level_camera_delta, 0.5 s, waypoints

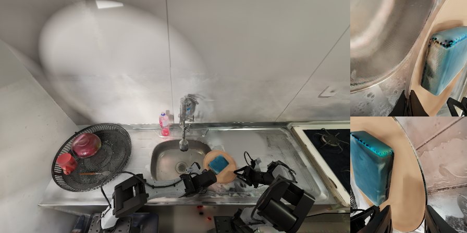R 319 811 281, -62 68 39, 55 73 -40, 33. L 165 827 274, 54 70 47, 56 -71 42, 3. Camera 1013, -3 75 66, 100 3 0

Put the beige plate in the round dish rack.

R521478495501500496501 L504487500500499495497
